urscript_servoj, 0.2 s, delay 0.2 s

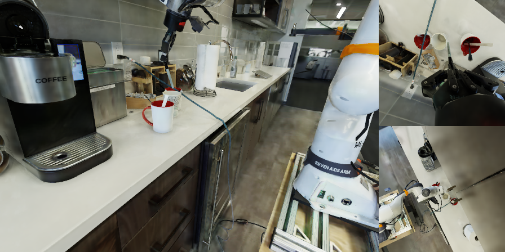R joints -4 -7 7 -121 -3 138 -25, 616 27 276, 38 -2 -93, -45 87 -20, 9. Camera 85 642 342, 49 -77 -40, -83 -56 6
servoj([-0.0687, -0.1270, 0.1230, -2.1076, -0.0504, 2.4011, -0.4399])
rq_move(228)

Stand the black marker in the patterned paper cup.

servoj([-0.0985, 0.0006, 0.0753, -1.9718, 0.0327, 2.3810, -0.6013])
rq_move(255)
